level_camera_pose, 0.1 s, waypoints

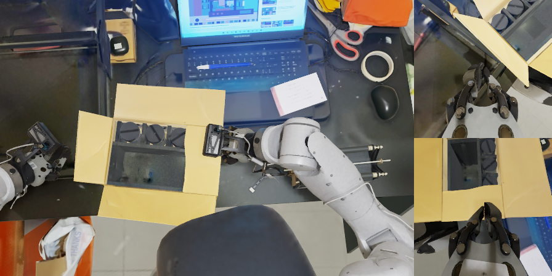R 14 1083 190, -74 66 11, 14 0 99, 0. L -348 1093 170, 52 71 48, 68 0 -73, 0. Camera 1252, 0 98 19, 100 0 0
R503771297426566511514500599000 L413773292552571548568500427000

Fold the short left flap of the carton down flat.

R502772297426567509513500599000 L414774292552571548568500426000
